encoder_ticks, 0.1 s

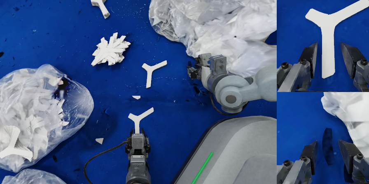R joints -84 47 -11 94 75 20 53, 230 -368 12, 45 -38 -81, -66 -75 -1, 34. L joints 52 -52 52 -88 -34 9 -16, 258 -2 11, 41 -52 -75, -79 -62 0, 35. Camera 250 -1 758, 13 -17 -98, -81 -59 0
1090,2583,1922,3119,2905,2278,2648,34,2640,1460,2634,1051,1665,2155,1869,35

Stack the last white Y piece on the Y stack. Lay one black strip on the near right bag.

1088,2584,1921,3117,2902,2283,2644,28,2640,1459,2634,1053,1665,2154,1870,29
